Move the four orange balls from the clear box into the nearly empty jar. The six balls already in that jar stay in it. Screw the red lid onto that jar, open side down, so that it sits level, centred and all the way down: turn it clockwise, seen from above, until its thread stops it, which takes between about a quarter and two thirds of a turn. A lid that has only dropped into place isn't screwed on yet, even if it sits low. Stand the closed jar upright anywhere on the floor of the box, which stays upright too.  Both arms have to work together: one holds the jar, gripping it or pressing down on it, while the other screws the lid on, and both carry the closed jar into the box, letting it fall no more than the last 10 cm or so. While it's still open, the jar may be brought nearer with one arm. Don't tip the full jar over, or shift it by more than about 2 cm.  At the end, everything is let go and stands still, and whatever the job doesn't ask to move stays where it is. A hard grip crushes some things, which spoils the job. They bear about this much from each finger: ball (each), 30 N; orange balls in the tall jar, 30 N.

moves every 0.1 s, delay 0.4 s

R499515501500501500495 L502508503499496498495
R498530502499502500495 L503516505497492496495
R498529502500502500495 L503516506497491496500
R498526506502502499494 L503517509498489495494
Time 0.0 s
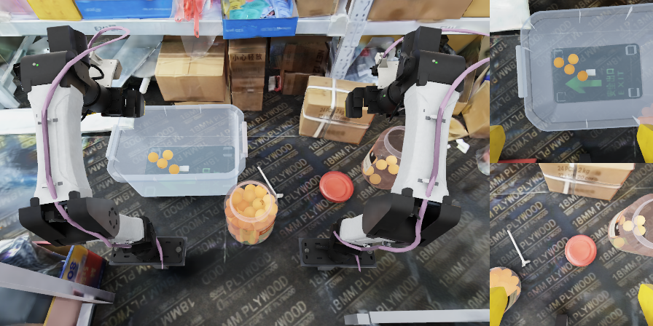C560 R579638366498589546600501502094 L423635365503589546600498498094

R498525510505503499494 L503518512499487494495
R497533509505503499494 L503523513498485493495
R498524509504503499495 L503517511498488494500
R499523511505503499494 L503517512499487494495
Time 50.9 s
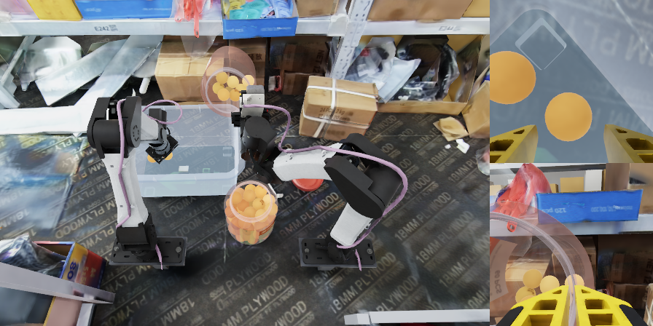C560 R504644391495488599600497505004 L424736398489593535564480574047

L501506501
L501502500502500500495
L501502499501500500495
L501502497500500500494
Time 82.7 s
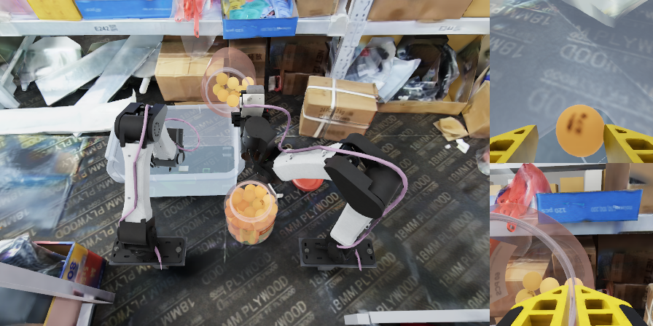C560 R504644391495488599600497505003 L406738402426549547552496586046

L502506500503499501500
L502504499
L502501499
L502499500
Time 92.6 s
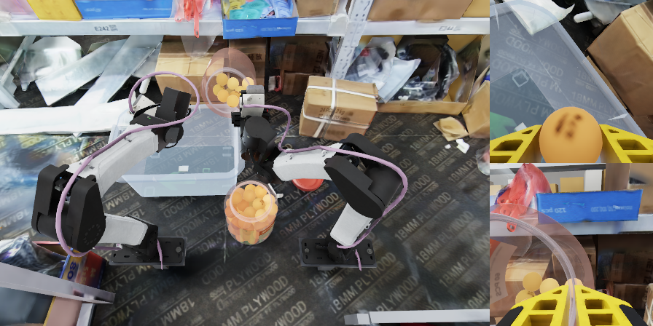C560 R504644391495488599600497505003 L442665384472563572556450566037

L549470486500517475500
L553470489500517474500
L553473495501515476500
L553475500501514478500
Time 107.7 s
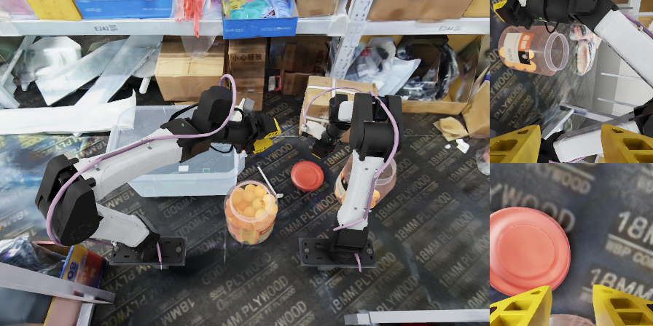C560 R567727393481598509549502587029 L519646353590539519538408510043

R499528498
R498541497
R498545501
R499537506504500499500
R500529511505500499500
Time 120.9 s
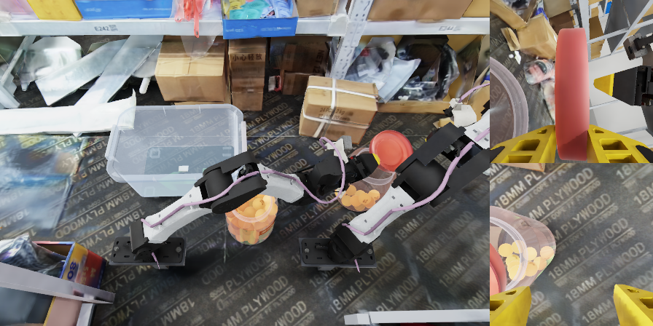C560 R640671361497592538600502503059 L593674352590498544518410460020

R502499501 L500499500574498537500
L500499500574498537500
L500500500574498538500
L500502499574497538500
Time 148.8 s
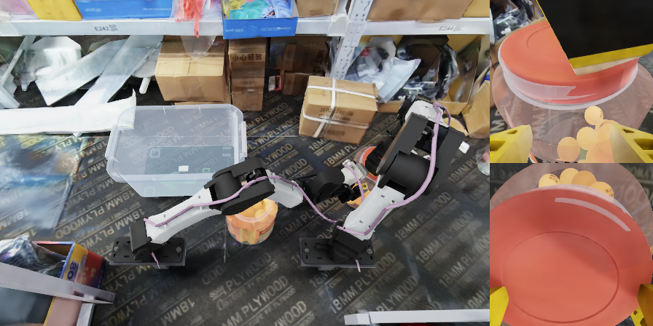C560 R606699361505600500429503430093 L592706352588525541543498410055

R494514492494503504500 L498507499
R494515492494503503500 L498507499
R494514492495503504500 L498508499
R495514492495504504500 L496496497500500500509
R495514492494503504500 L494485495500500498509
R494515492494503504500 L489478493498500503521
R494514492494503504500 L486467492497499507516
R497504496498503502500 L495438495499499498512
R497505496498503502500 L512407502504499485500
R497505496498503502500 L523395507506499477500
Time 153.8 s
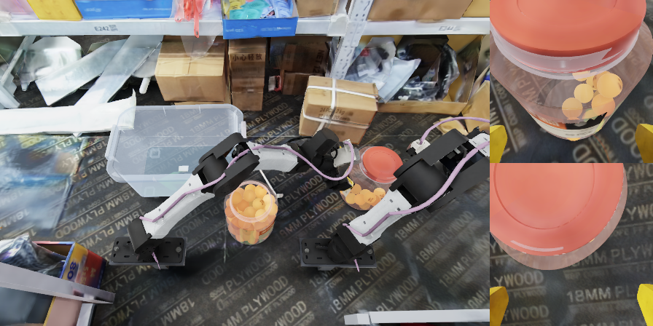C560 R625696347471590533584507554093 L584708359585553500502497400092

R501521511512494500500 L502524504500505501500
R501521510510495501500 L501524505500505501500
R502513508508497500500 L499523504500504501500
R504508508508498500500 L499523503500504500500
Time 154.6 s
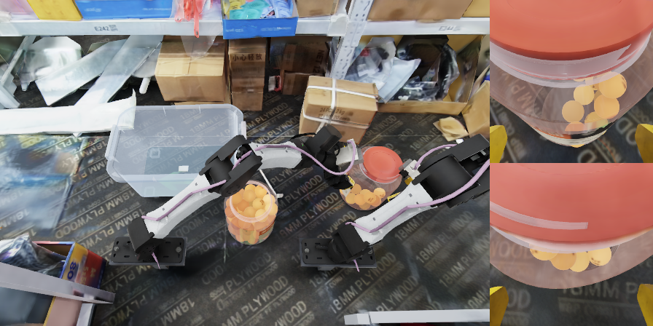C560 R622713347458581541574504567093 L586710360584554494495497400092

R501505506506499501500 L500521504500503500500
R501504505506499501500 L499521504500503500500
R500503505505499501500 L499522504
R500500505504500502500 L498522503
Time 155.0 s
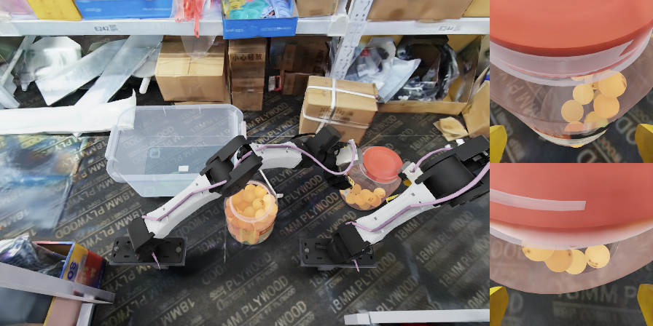C560 R622717347457580542573503568093 L587711361584554493494497400092

R500498504504500502500 L498521503
R500496504504500502500 L498521503
R500496504504500501500 L498520503
R500496504504500501500 L498518503
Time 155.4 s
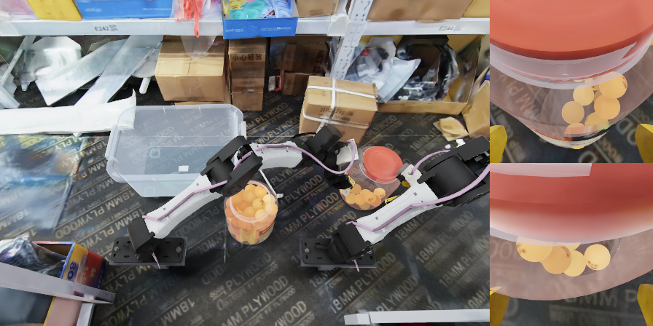C560 R623719348457579543572502569093 L587711361584553493493497400092

R500496504504501502500 L500510502
R500496504503501502500 L503499502
R500497503 L505492501502501497500
R500498502 L504491501502500498500
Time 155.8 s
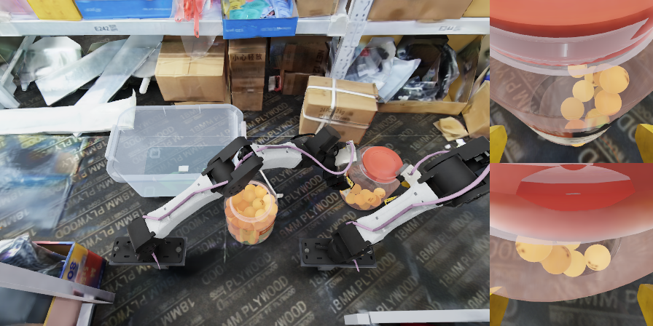C560 R622719348457579543572501569093 L586716361583555491492496400092

R501498501 L502496500
R501498500
hold
hold
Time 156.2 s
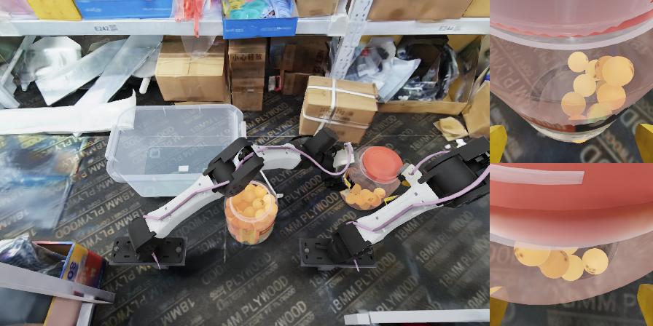C560 R622718349456577546573500569093 L587716362584554491491497400092

hold
hold
hold
hold
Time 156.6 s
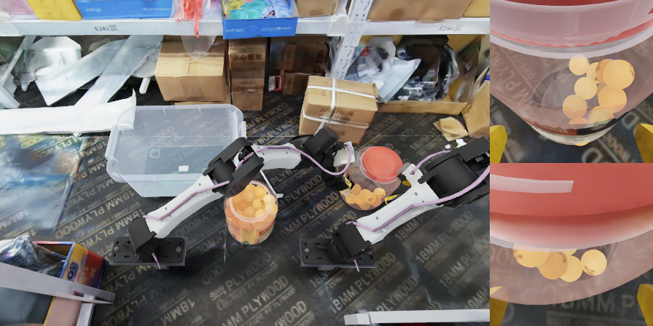C560 R623718349456577546573501569093 L587716362584554491491497400092

R498500502 L504500499
R496500504 L509500497
R492500506 L513496496500501499500
R489499507500500501500 L514498492500502499500
R486498507501500503500 L510505486498503500500
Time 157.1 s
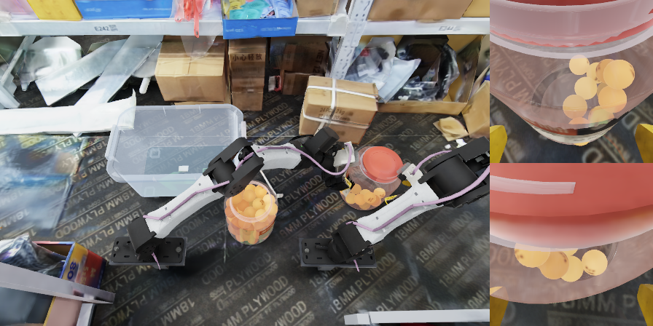C560 R622718349456577546573501569093 L587716362584554492492497400092

R483496505501500505500 L508506483498504499500
R481495504500499506500 L508504482498504499500
R480495504500499507500 L509503481498504498500
R480495504500499507500 L510495482499504497500
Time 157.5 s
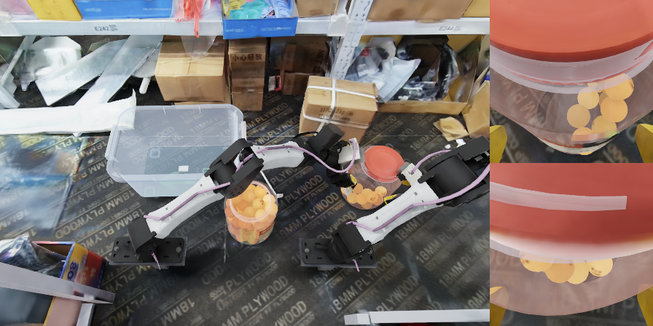C560 R622718350456577546573500569093 L590712363585551493491500400092

R480495504500499507500 L511487482499504496500
R472485507501498509500 L509470481500505495500
R464475510501497511500 L507454479501506494500
R455459515502496512500 L501439478501506494500
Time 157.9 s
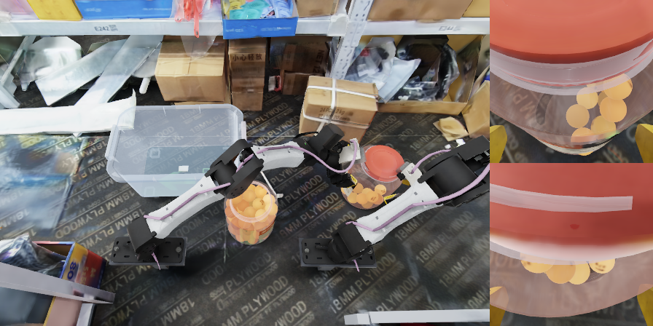C560 R622718350456577546573501568093 L590712363585551493492500400092

R447446518503495514500 L497425477500507493500
R451453514503496514500 L503429476501508491500
R449453513503496516500 L504426476501508490500
R446451513502495518500 L502429474501509491500
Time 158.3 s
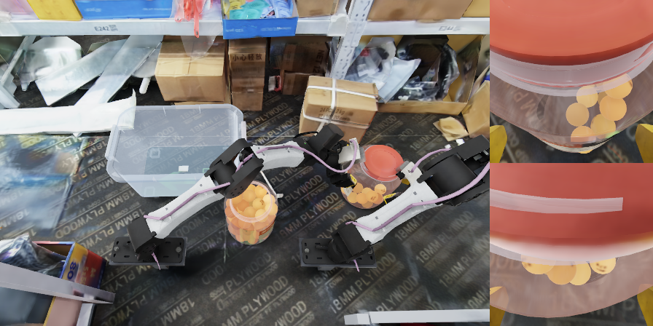C560 R621716351456577546573501569093 L588711363584554494493499400092

R440443516502494518500 L494431477500508493500
R446450515503495517500 L499440476501508493500
R444448515503495517500 L497441477501508493500
R441448514503495517500 L494444478501508494500
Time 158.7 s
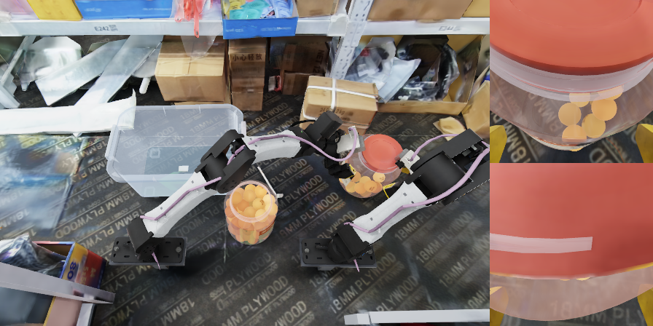C560 R617705355455577545571500570093 L584698366584554496496499400092

R436441517503494517500 L487444481500508496500
R443449514504495516500 L493452479501509495500
R441447515504495516500 L491452479501509495500
R437448514503495517500 L488455480500509496500
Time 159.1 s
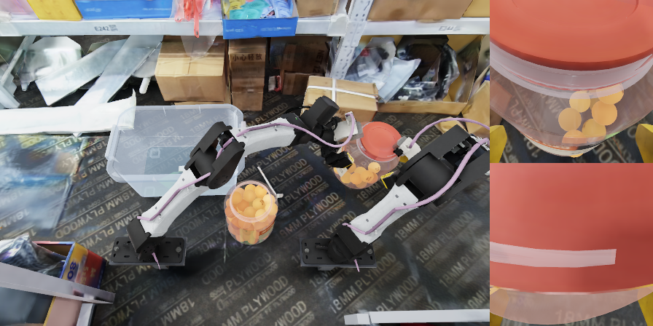C560 R611695359453576544568501573093 L578686369584554499500499400092

R443456511503495516500 L493464478500509496500
R439450514504495515500 L489459480500509495500
R436447514504495515500 L485457482500509495500
R442454511504495515500 L491465480499510495500
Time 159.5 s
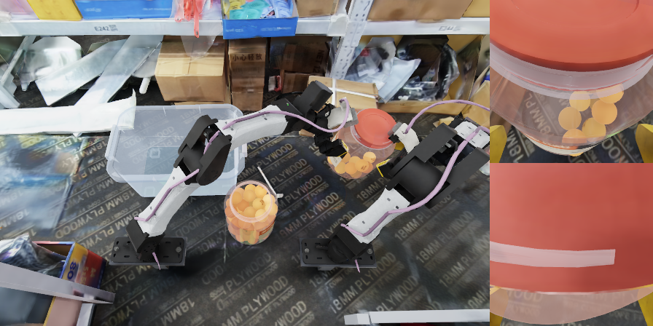C560 R604685364451576543566501575093 L571675373583556502503500400092

R439450513505494514500 L488460482499510494500
R436448513505494515500 L486458482499510494500
R443455511505494514500 L493464480499510494500
R439450512506493514500 L489458482499510494500
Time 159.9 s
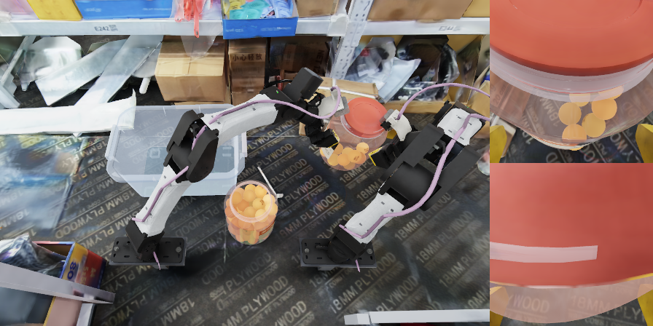C560 R595676370450576542564500577093 L562668377581558505506500400092

R437448512505493514500 L488454483500511493500
R443455510506493513500 L494458481500511493500
R441454509507492513500 L492453480501511491500
R440457505505492513500 L492449478502511490500
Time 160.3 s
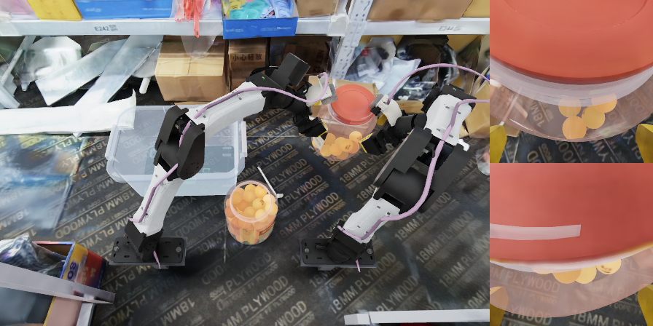C560 R587668374448575541562501578093 L553663381579561507509499400092

R441459506505492513500 L493448479502511489500
R437459506506491512500 L488448479503511489500
R434460503506490512500 L486450478503510488500
R438463502506490511500 L490454477503511488500
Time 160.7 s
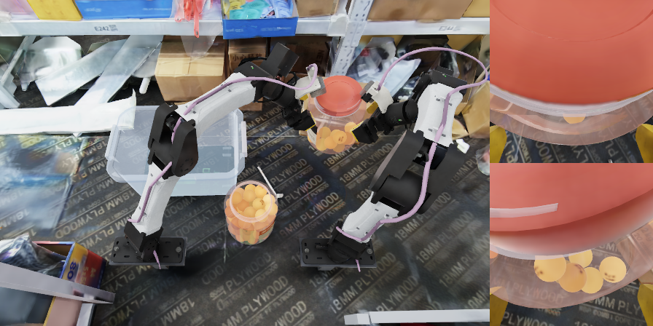C560 R578660379446574539560501580093 L544660384575565507513496401092

R436465502506489510500 L487458477503510488500
R435467501506489510500 L487462478503510488500
R439470499506489509500 L491467477502510488500
R437471498507489509500 L489468477502509488500
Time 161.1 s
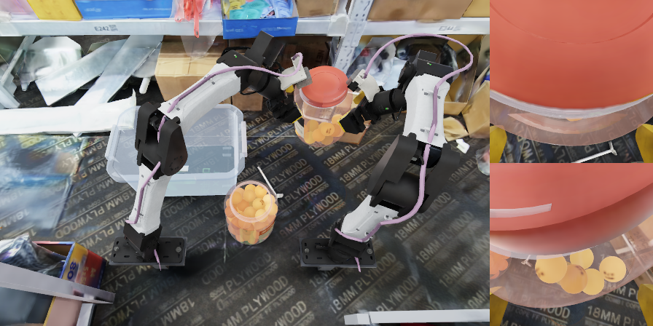C560 R566654382443573537556502582093 L532653386573567511517497402092

R436471497508488508500 L488470477503509488500
R439472497509488508500 L490472477503509488500
R436472496509487509500 L488472479503509488500
R435472497509487509500 L488473480504508488500
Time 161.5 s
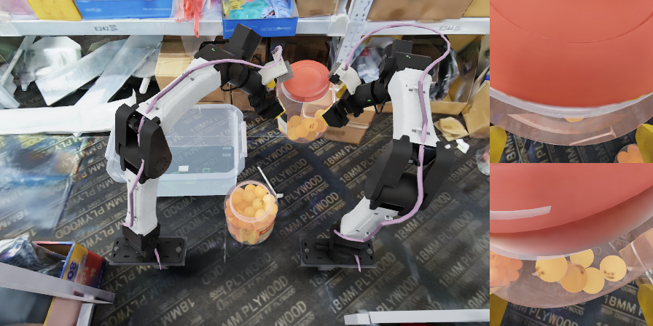C560 R555652384440573533553505585093 L520650386572568514522497402092

R438472496509488509500 L491474481503509488500
R436471496510487510500 L489474481504508489500
R434471496510487510500 L487475482504508488500
R437471496510487510500 L490477482503508488500
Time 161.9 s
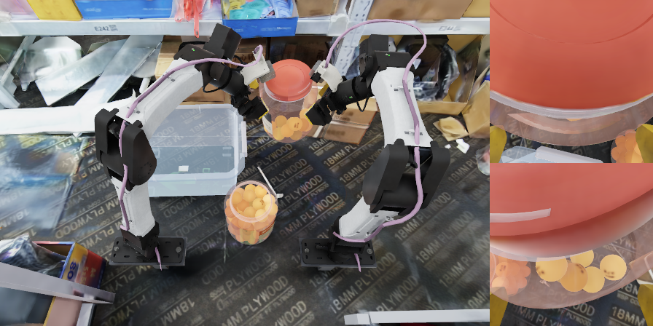C560 R542651384439574529548505587093 L507649385570570516526496404092

R434470496510486511500 L487477483503507489500
R432471497509486512500 L486478484504506489500
R434473497509486512500 L488481484503506489500
R432475496508485512500 L486482484503506490500
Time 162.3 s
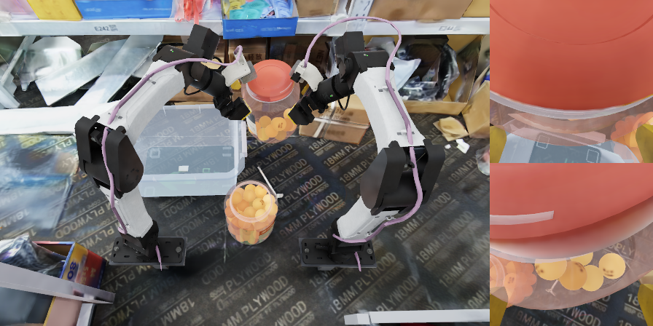C560 R530651383439574527544505590093 L495649383568571519531496405092

R430474496508485512500 L485481485503506490500
R433474495508485512500 L488482485503506489500
R431474494509485512500 L485483484503505489500
R429474492508485513500 L484484483503505489500
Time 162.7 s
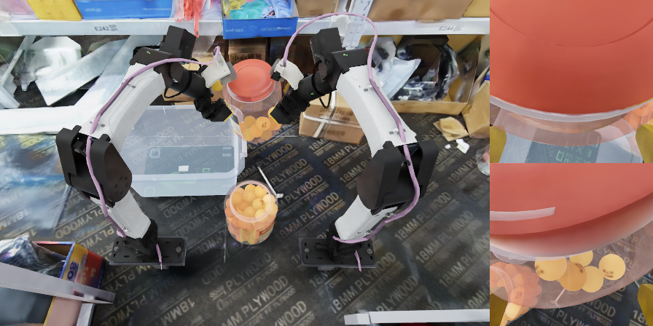C560 R518650383437574524540504592094 L484648381566572522535496407092

R433474492509486513500 L488484484503506489500
R430474492509486513500 L486484485503505490500
R429474490508486513500 L485485484503505490500
R431473491508486513500 L488486485503505489500
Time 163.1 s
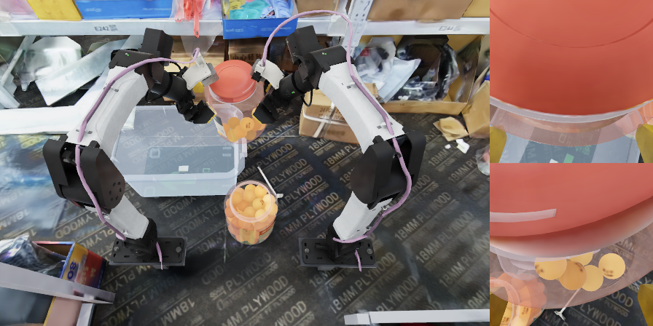C560 R506650383436574520534504594094 L471648379564573525540496409092

R429476489508485514500 L486490485503504490500
R429478488508486514500 L486493485502505490500
R432478488508486514500 L489494486502505489500
R432484489509487514500 L490501487502505489500
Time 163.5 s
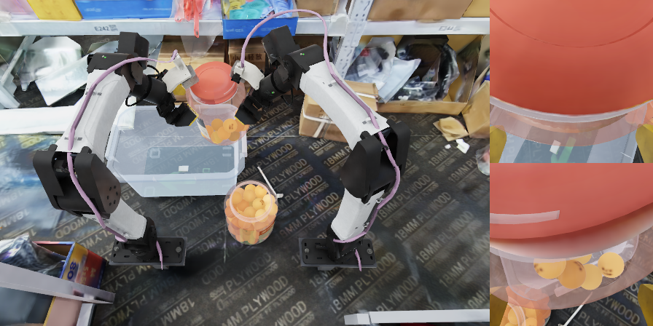C560 R493650383435575517529504595094 L459647377561574528545497411093

R432489488509487515500 L491508488502505489500
R436488489509488515500 L495507489502505490500
R440496490509489515500 L499512492502506490500
R444504491508491515500 L504518494503507490500
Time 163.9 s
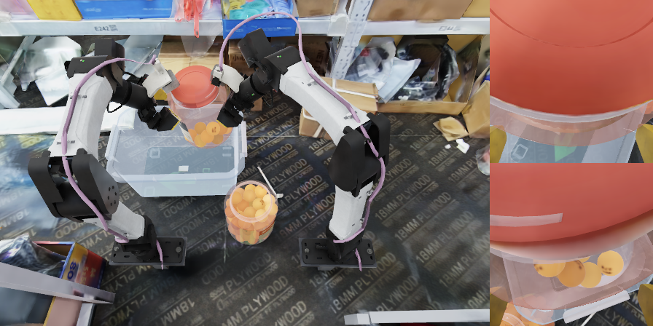C560 R482653382435575513525505597094 L448650375559575530549496413093

R447507491508491515500 L507521495502507490500
R448510493509492515500 L509525497503508490500
R449510496511493516500 L510527500503508490500
R451505497512493517500 L512527501503508490500
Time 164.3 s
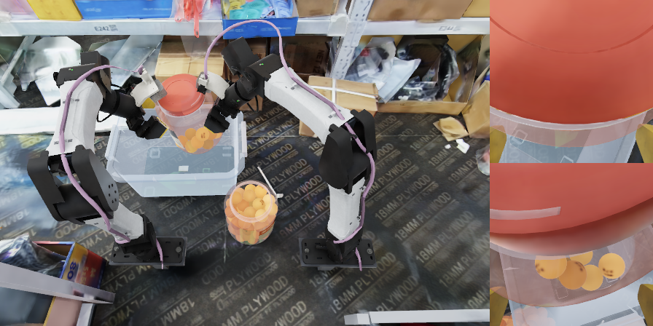C560 R474660381435575511522505597094 L440658373557577529551495414093

R450505499512493518500 L512530501502508490500
R449504500513493518500 L512531501502507490500
R449500500513493519500 L512528500502507491500
R449501500513493519500 L512530499502507490500
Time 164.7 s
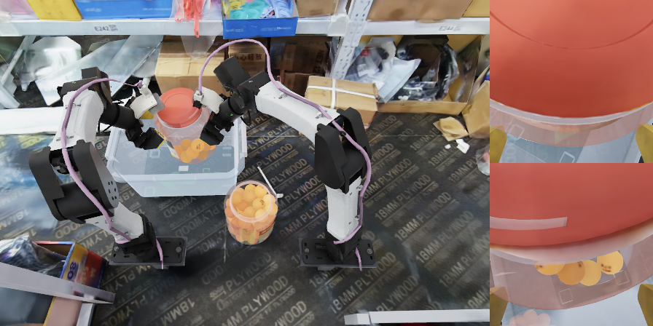C560 R470673379436576510523507597094 L436669372557578527549494413093

R447501500513494519500 L511532499502507491500
R447497500514494519500 L512530498501507490500
R447499500514494519500 L512532498501507490500
R446498501514494520500 L511533498501507490500
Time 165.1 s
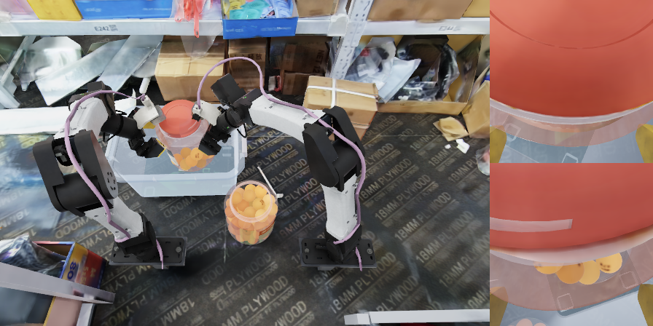C560 R468686379437577511525507596094 L434681373557578526548494412093

R446493501514494521500 L512529497501507490500
R450496502513495519500 L510530497500506491500
R454498504513496518500 L509531498501506492500
R456489503513495517500 L511522496501505492500
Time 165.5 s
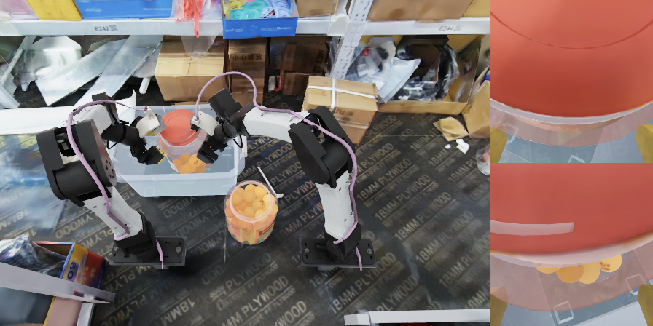C560 R465698380438577513528507596094 L431693374557578525545495411093

R461491503512496515500 L510521495500504493500
R466490504512497514500 L509517495500503494500
R467488504511496514500 L510515495499503494500
R473493503510497512500 L510516491498502494500
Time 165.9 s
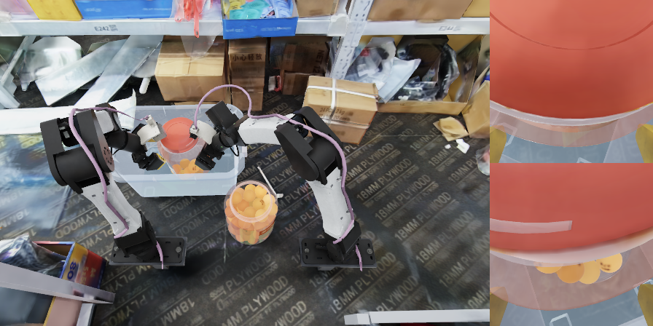C560 R463709380438577514530506595094 L428704375557578523543495410093

R477495501508497510500 L510515488496502494500
R480497500507497509500 L509515488496501495500
R480495499506497508500 L509512487495501495500
R484497499505498506500 L508510487495500495500
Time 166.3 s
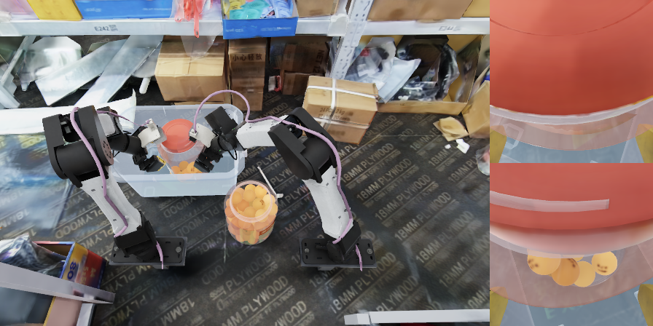C560 R461711382436575518531504595094 L426708378556578526542501409093

R487498499505498505500 L507508488495500496500
R489499499504499504500 L506508488495500496500
R492499499504499504500 L504507488495500497500
R495498499504499503500 L502506487495500497500
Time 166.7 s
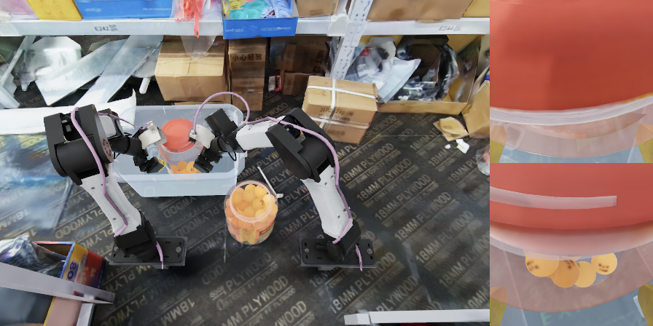C560 R460713382435574519531502595094 L426710378556578527542502409093

R497498499504500503500 L500505487495500498500
R496496501505500503500 L501505487495500498500
R494494502505500504500 L502505487495500497500
R492491504506500504500 L503505488494500497500
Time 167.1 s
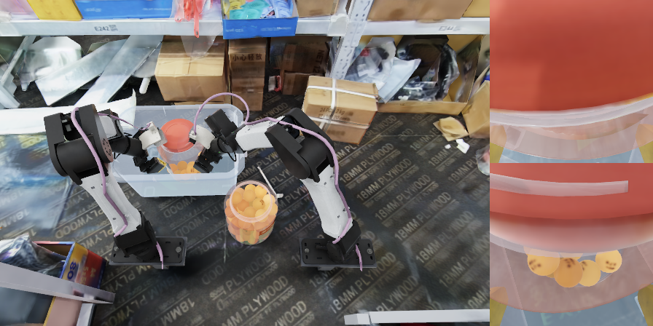C560 R461714381436575518530503595094 L426711378556579527541502409093

R492490505506500505500 L504505488494500497500
R492490505506500505500 L504505488494499497500
R492490505506500505500 L504504488494499497500
R492490505506500504500 L504504489495499497500
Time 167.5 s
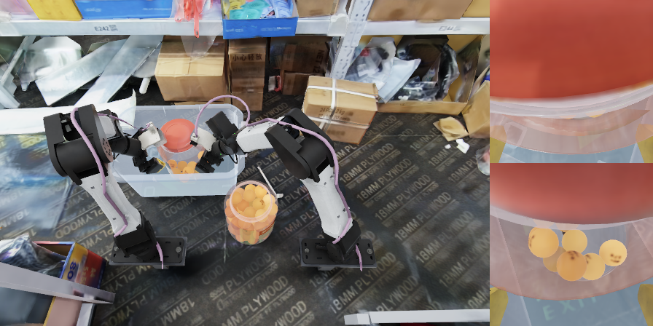C560 R462715380437576517530504595094 L425711378555579528541503409093

R492489505505500504500 L503504490495499497500
R494490505504500503500 L503503493497500498500
R496492505503501502500 L503502495
R497492504503501502500 L503500497
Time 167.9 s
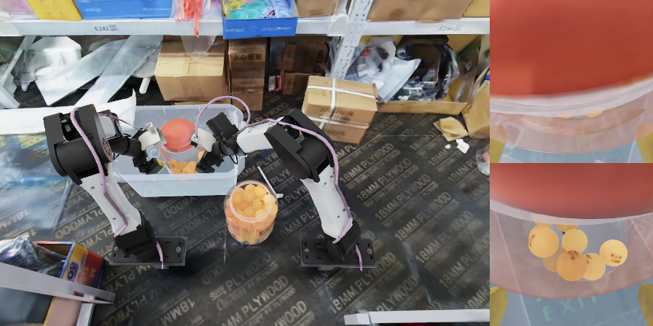C560 R461715380436575518530503595094 L425711377556579526541501409093

R497493503 L503500497
R497494502 L503500498
R497494501 L503500499
R497494500 L502499499
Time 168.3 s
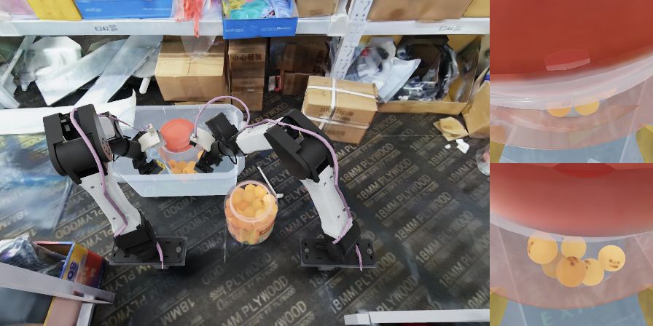C560 R461715381435573520531501595094 L425712376556579525542499409093

R497494500
R497494500
R497495500
R498496500
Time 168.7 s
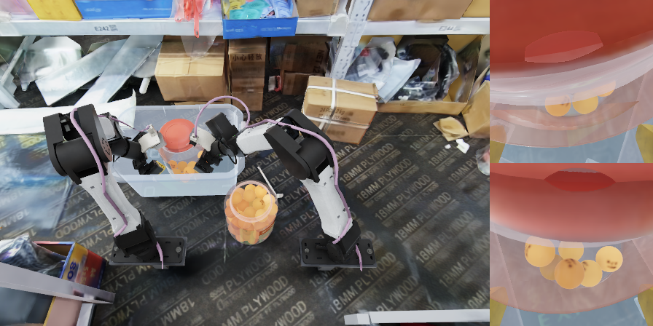C560 R461714382435573521531500595094 L425712375556579524542498409093

R498497500
R498498500
R498498500
R498499499
R499499500
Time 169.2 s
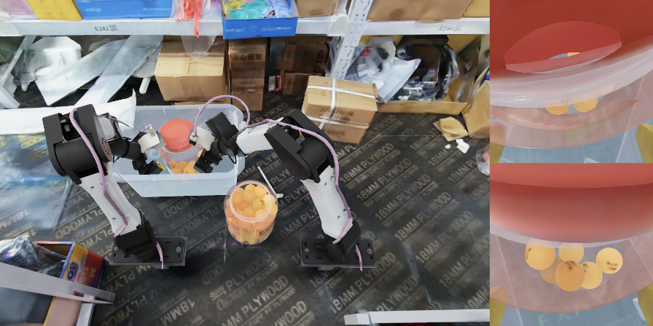C560 R460713382435573522531500595094 L425712375556579524542498409093

R499499500
R499498500
R499499500
hold
R499499500
R499499500
R500497499 L499497500
R502495498 L498495500
R504486498 L496486499
R506479497 L495477499
R509473496 L494464500
R512471494 L492455503503500500500
R517469493497500499500 L487446502504499499500
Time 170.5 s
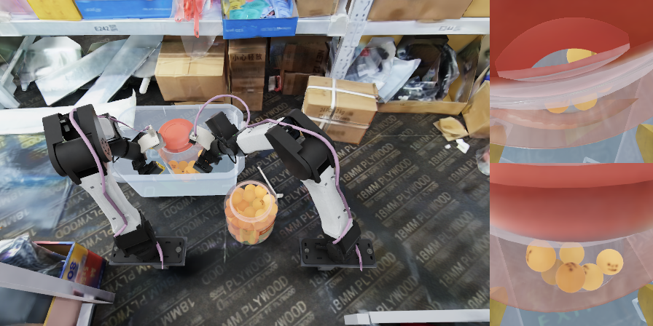C560 R460711382434572522531499595094 L425712374557579523542496409093

R522467492497500499500 L484443499504499497500
R528468492497501499500 L480443494504499495500
R533473491497501498500 L481444491503499495500
R535487493495502496500 L485452490502500495500
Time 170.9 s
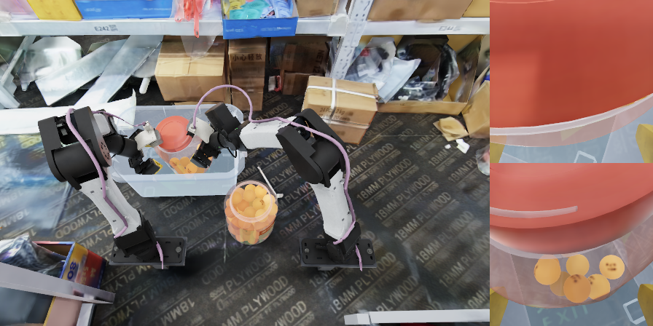C560 R459697381429567523530498595094 L425702373559578522540496408093

R532498494494503495500 L488457491502500496500
R525514495493503493500 L493471493
R521525495492502491500 L495482495
R518531497492503490500 L496490498
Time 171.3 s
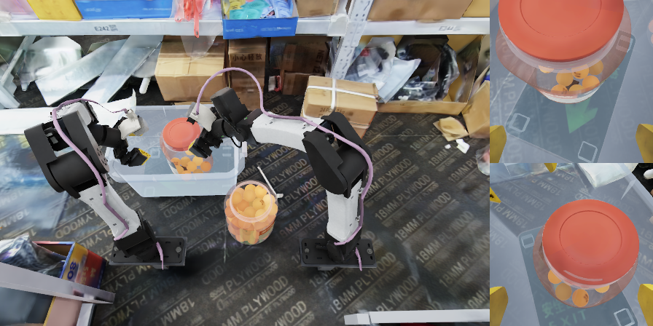C560 R462676379423558525528496596094 L419686372563574526541497409093

R517531499493503490500 L495492501
R517530500494503491500 L493492502502499503500
R516529501494503491500 L493493503502499503500
R514526501495503492500 L493493503502499503500
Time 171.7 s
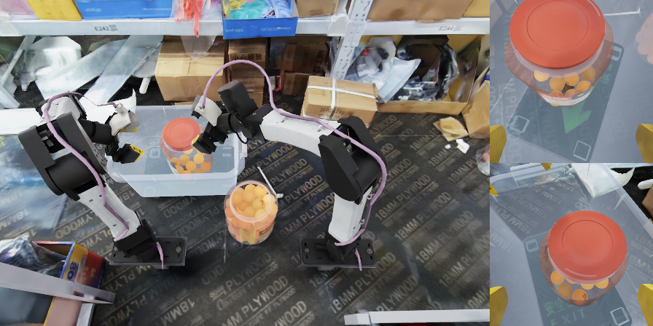C560 R464672378422557524528497596094 L419681370566571525540494409093

R509519502496502494500 L494496502502499502500
R505515501498502496500 L497499500
R503512502499501497500 L498501500
R501509502
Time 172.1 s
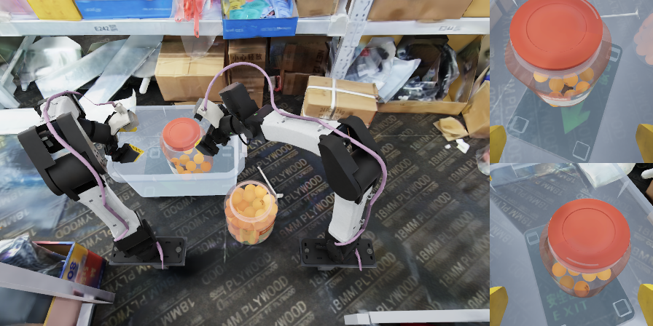C560 R467675378424561523528499596094 L418679371566571526540496409093

R500503502
hold
R499497501
R499497501
